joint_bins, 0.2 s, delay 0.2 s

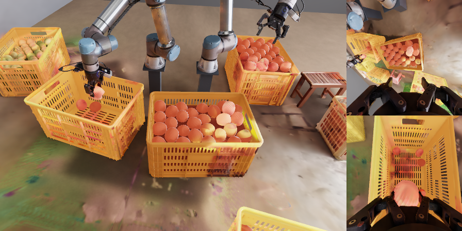R joints 50 -73 105 -123 -97 -113, 493 -475 400, -7 -9 -99, -96 28 5, 69. L joints 124 -106 103 -102 -127 36, 369 419 713, 51 -39 -77, 20 92 -34, 87. Camera 1460 4 1199, -72 -2 -70, -6 100 3

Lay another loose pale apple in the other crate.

123 148 130 105 128 122 84 128 128 128 128 128 128 254
